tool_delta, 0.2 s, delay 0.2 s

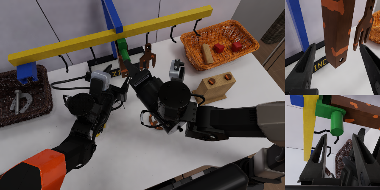R -36 383 279, -56 6 83, 25 96 9, 35. L -69 457 316, 37 4 93, 93 0 -37, 64. Camera 655, 0 89 46, 100 0 0

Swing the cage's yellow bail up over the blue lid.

R497499486501500501501 L501499486500500500501
